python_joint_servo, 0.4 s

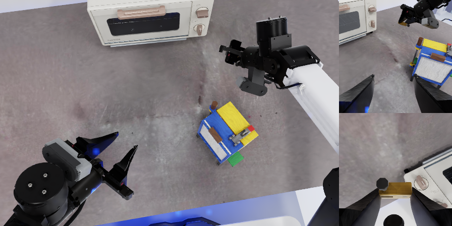R joints 5 114 96 -31 -9 -152, 535 -228 134, 60 21 -77, 19 90 40, 36. L joints -29 60 50 -14 16 0, 284 88 256, 63 -66 -40, -68 -72 11, 48. Camera 153 10 764, 34 -4 -94, -14 -99 0
right.servo_j([0.094, 1.992, 1.671, -0.534, -0.162, -2.660])
right.gripper.move(0.036)
left.servo_j([-0.511, 1.050, 0.867, -0.240, 0.273, -0.007])
left.gripper.move(0.048)

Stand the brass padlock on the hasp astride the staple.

right.servo_j([0.021, 1.754, 1.588, -0.672, -0.671, -2.551])
right.gripper.move(0.023)
left.servo_j([-0.548, 1.490, 1.198, -0.072, 0.477, -0.004])
